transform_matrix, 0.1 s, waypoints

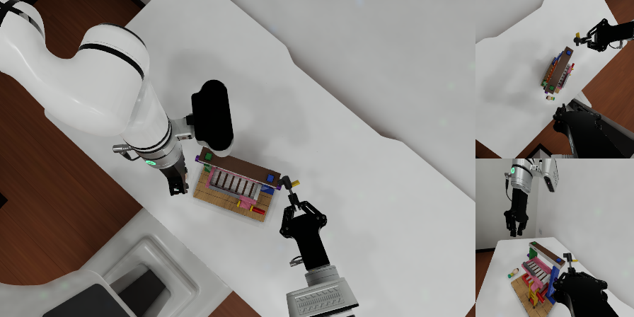R 395 -95 221, 49 79 -38, 87 -44 20, 5. L 277 87 257, -13 -16 -98, -62 -76 20, 27. Camera 319 -14 843, 9 9 -99, 68 -73 0
right matrix: 0.006 0.873 0.488 0.395 0.427 -0.444 0.788 -0.095 0.904 0.204 -0.376 0.221; gripper: 0.005
left matrix: 0.775 -0.618 -0.130 0.277 -0.632 -0.759 -0.158 0.087 -0.002 0.205 -0.979 0.257; gripper: 0.027

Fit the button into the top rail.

right matrix: -0.083 0.879 0.470 0.388 0.426 -0.395 0.814 -0.087 0.901 0.267 -0.342 0.229; gripper: 0.000
left matrix: 0.775 -0.618 -0.131 0.278 -0.632 -0.759 -0.157 0.087 -0.002 0.204 -0.979 0.258; gripper: 0.028
